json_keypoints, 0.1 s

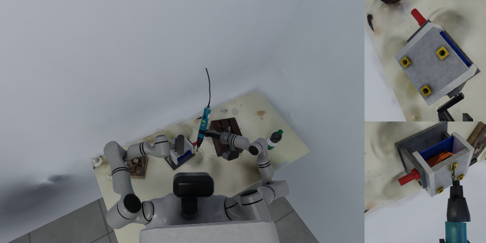R 432 -111 289, 57 66 -50, -41 75 52, 30. L 364 110 212, 37 3 -93, -93 7 -37, 34. Camera -146 48 1287, 54 -4 -84, -4 -100 2
{"right": {"points": [364.3, -189.7, 348.9, 442.5, -129.5, 276.2, 422.1, -92.1, 302.4]}, "left": {"points": [320.2, 107.3, 323.9, 339.4, 112.3, 202.5, 389.2, 108.7, 222.2]}}

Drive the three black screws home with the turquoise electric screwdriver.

{"right": {"points": [378.5, -168.7, 359.2, 448.7, -88.0, 304.0, 437.6, -74.3, 313.4]}, "left": {"points": [316.3, 121.3, 326.6, 330.3, 118.4, 204.4, 381.3, 120.6, 222.2]}}
